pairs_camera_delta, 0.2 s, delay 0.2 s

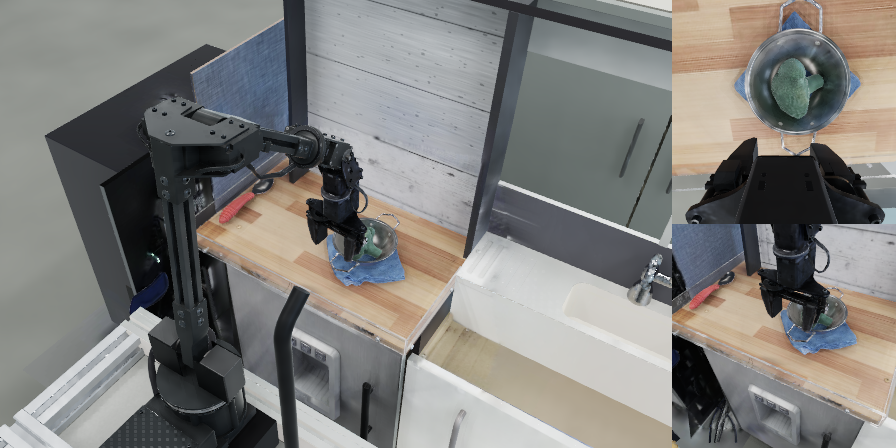R -1 26 924, 0 73 69, 78 42 -45, 47. Camera 708, 0 -74 -67

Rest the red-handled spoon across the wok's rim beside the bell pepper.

position x=-96 y=-59 z=+50 rotation rx=+3.7 ry=-6.4 rz=+1.6 grip=+1
